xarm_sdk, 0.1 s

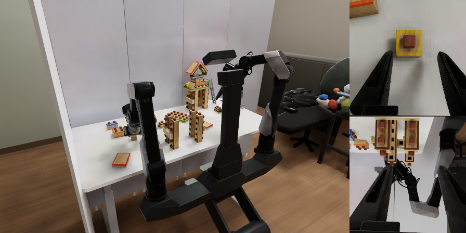R 186 -151 224, 2 70 -71, -100 3 0, 50. L 361 285 43, 66 -20 -72, -28 -96 1, 54. Camera -638 602 613, 79 -45 -41, -49 -87 0
right.set_servo_cartesian([186.5, -151.0, 223.8, 179.7, 44.8, -92.1])
right.set_gripper_position(436)
left.set_servo_cartesian([361.1, 284.8, 42.6, 179.4, -43.8, -16.1])
left.set_gripper_position(467)

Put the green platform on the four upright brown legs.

right.set_servo_cartesian([188.9, -153.8, 224.7, 180.0, 44.7, -92.4])
right.set_gripper_position(451)
left.set_servo_cartesian([366.0, 260.2, 72.1, 179.2, -46.0, -19.9])
left.set_gripper_position(688)
